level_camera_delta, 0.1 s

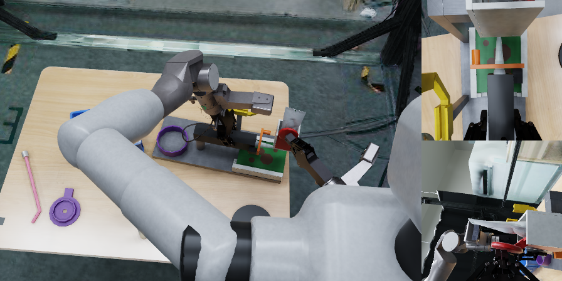R 183 890 512, -57 -4 82, 5 100 8, 0. L 57 1009 584, 33 94 -7, -20 0 -98, 37. Camera 1115, 0 87 49, 100 0 0

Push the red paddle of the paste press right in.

R504508475500500501513 L500500500500500500499
